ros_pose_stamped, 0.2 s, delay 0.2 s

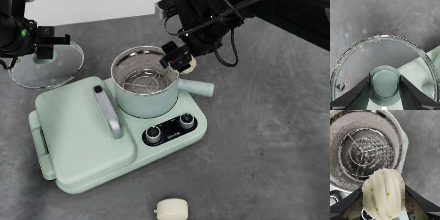R 406 -85 190, 39 24 -89, 51 -86 -1, 44. L 460 197 217, 59 -14 -79, -23 -97 1, 30. Camera -41 33 620, 60 -11 -79, -18 -98 0
right_pose: {position: {x: 0.4057, y: -0.0852, z: 0.1901}, orientation: {x: -0.938, y: -0.259, z: -0.223, w: 0.064}}
right_gripper: {position: 0.0441}
left_pose: {position: {x: 0.4600, y: 0.1970, z: 0.2165}, orientation: {x: 0.941, y: -0.106, z: 0.319, w: 0.040}}
left_gripper: {position: 0.0304}

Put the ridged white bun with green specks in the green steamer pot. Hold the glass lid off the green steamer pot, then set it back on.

right_pose: {position: {x: 0.4303, y: -0.0441, z: 0.1875}, orientation: {x: -0.935, y: -0.268, z: -0.221, w: 0.065}}
right_gripper: {position: 0.0000}
left_pose: {position: {x: 0.4607, y: 0.1959, z: 0.2244}, orientation: {x: 0.937, y: -0.104, z: 0.331, w: 0.039}}
left_gripper: {position: 0.0000}
